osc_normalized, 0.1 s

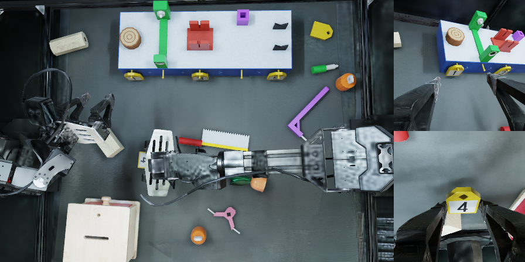R -12 135 50, 3 39 -92, -100 9 0, 41. L 131 226 168, 83 -30 -46, -13 -92 37, 61. Camera -5 -37 868, 8 6 -99, 0 -100 -6

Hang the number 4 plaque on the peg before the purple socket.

[0.009, -0.016, 0.006, 0.000, 0.028, -0.029, 0.00, 0.000, 0.000, 0.000, 0.000, 0.000, 0.000, -0.99]
